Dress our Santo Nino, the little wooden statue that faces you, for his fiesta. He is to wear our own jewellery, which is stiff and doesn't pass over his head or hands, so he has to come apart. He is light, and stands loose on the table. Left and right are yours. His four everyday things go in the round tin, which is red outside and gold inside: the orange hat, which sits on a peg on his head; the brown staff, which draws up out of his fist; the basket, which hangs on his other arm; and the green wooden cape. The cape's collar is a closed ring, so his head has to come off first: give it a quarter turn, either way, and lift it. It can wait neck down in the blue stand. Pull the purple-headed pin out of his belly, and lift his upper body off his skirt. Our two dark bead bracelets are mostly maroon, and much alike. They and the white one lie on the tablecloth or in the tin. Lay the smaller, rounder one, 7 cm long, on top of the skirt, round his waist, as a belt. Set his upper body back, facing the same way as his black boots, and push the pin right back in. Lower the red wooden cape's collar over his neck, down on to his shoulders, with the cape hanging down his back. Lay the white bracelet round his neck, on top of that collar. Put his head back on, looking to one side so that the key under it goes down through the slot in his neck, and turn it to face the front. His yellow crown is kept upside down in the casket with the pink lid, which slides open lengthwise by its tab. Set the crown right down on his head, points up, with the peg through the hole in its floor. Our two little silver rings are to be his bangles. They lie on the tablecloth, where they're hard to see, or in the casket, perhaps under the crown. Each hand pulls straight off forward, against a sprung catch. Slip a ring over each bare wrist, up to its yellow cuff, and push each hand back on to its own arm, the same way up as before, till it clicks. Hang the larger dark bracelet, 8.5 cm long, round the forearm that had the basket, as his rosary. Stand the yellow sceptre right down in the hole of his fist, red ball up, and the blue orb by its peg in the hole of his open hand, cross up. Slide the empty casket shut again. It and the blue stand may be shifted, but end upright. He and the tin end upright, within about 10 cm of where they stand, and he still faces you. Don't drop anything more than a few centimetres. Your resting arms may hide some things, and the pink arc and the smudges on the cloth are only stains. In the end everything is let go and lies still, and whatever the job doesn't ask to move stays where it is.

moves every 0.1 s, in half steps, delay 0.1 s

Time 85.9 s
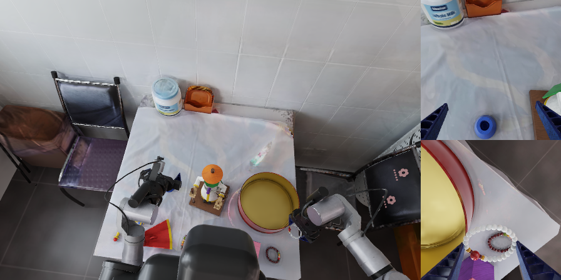C561 R593788298496600501555503417061e620699242 L460764359524557578596500471103e434761256

R508540441500482498500
R504550459500480496500
R502564478500480496500
R494564485500482498500
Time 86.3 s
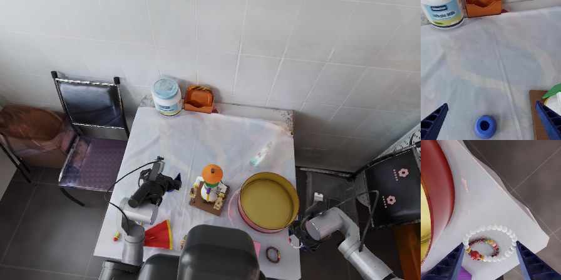C561 R595799290498600501567502426061e620700238 L460764359524557578596500471103e434761256

R499556488500486498500
R499546492500490498500
R499538494500492498500
R500530496500494500500e492530497
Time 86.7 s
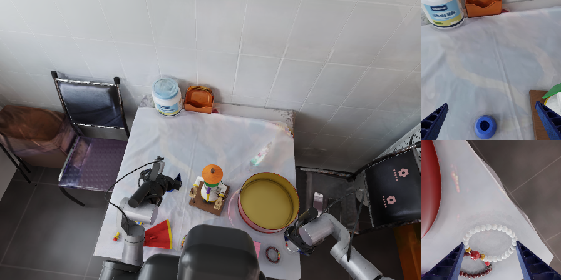C561 R595809287500600500573500432061e619708237 L460764359524557578596500471103e434761256

R500524500e494526497
R502520502
R500514502
R500512502
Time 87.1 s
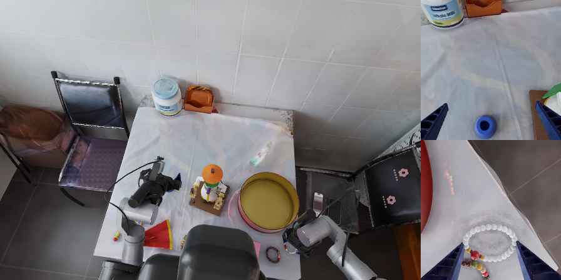C561 R595813287499600500574500432061e618712237 L460764359524557578596500471103e434761256

R500512504
R500512502
R500510502
R500508502
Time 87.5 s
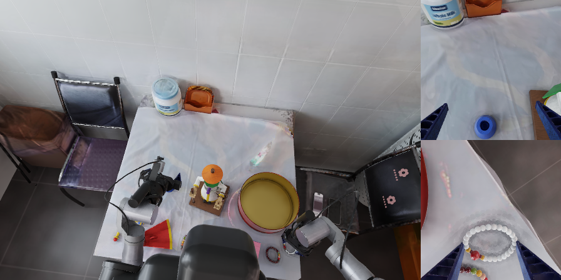C561 R595816287499600500574500432061e617713237 L460764359524557578596500471103e434761256

R500504502500498498514
R500500502500498498508
R498500504
hold
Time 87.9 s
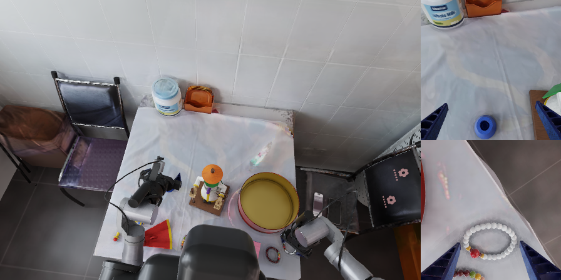C561 R595817287500600500574500433069e617714238 L460764359524557578596500471103e434761256

hold
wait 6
R498472500
R498448500
R483430510504496500500
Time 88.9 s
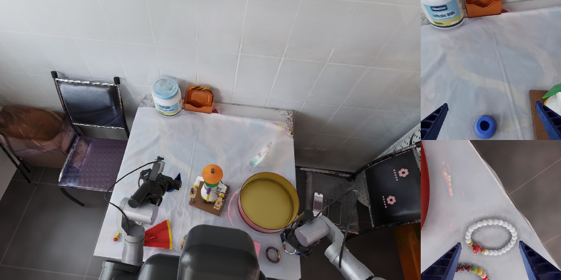C561 R594811288500600500574500433069e618711238 L460764359524557578596500471103e434761256

R465422514506494497500
R450414521508490497494
R444408526508488497494
R442406526508488497494
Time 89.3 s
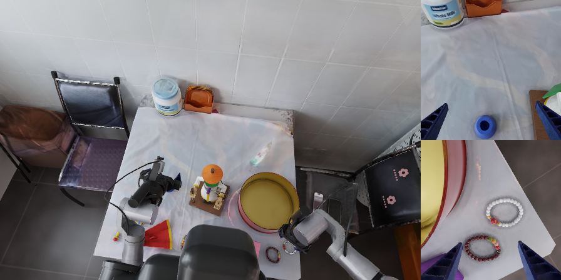C561 R586794291503600504577500436064e619705241 L460764359524557578596500471103e434761256

R442406526510488495500
R441408528510488495491e492504543
R439408531510488497493e488506556
R435410533510486497500
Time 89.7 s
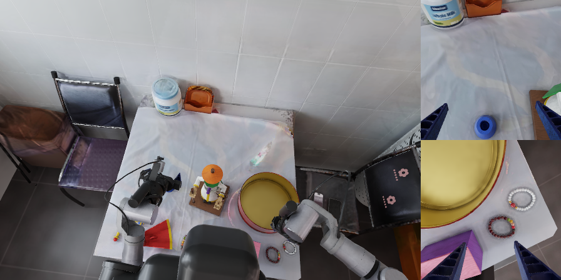C561 R574775296506599509581501442055e618703250 L460764359524557578596500471103e434761256

R434414537512484495500
R430420540512484497494
R428424542512482497494e463464590
R425432548514480497494e455454591
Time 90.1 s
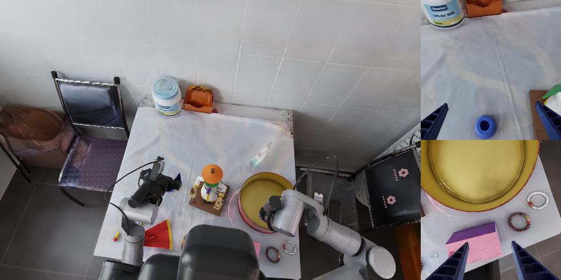C561 R560758304507598518587503451049e611703267 L460764359524557578596500471103e434761256

R423438554516480496500
R433454547512484497491
R442468542510486497493
R448474540510486497500e462458542
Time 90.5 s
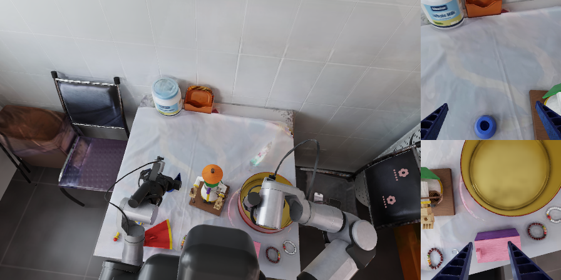C561 R546748314507596528593504463040e602696282 L460764359524557578596500471103e434761256

R468484523506492499500e484450520
R470484525506494497500
R457482535506492495500
R446478542508488497500
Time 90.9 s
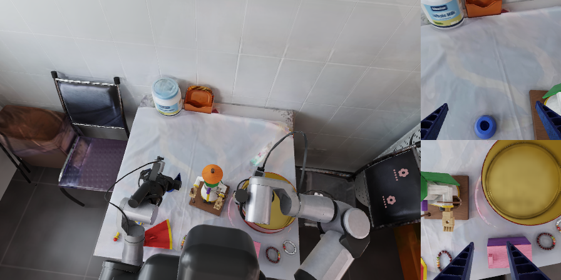C561 R537744321506594533595505469040e595690288 L460764359524557578596500471103e434761256

R468486525506494497500e477458514
R468488525504494498494e477452512
R460484538506492495494
R446482544508490497495
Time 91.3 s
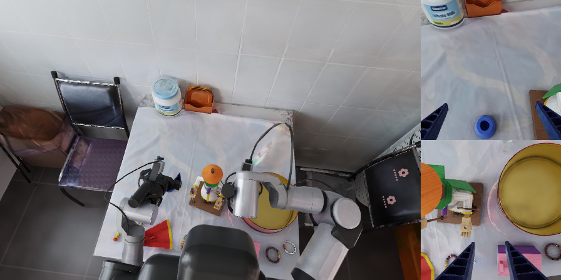C561 R528741328506592538597504476035e587684293 L460764359524557578596500471103e434761256

R467488526504494498500
R468488525504496498500e471460507
R456486537506494497500e457450511
R452484541506492495500
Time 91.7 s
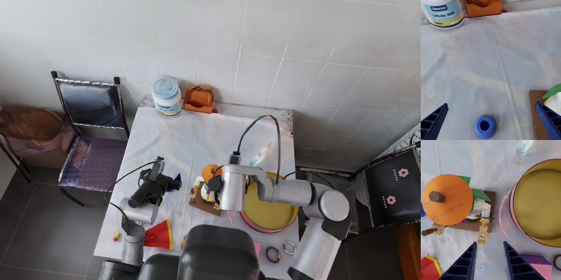C561 R519738335505591542598503481033e579680297 L460764359524557578596500471103e434761256

R469492527504494496500
R474492523
R474492523502496498500e472470501
R474492521504496498500e476466499
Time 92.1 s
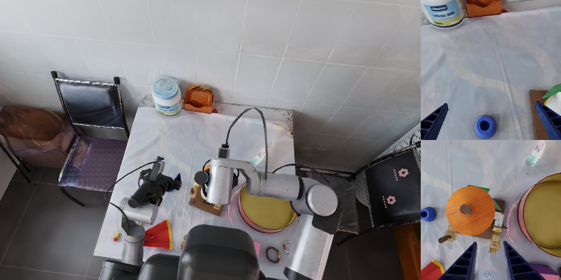C561 R512736340505590544599502485033e571676299 L460764359524557578596500471103e434761256

R482494518
R483496514502498500500
R489496511
R491498509502498500500
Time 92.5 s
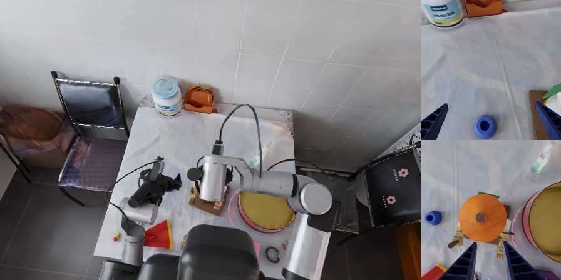C561 R509735343505589546599501486033e567672299 L460764359524557578596500471103e434761256

R491498507e488484497
R491498507e488482497
R493496507500498498500
R491500507
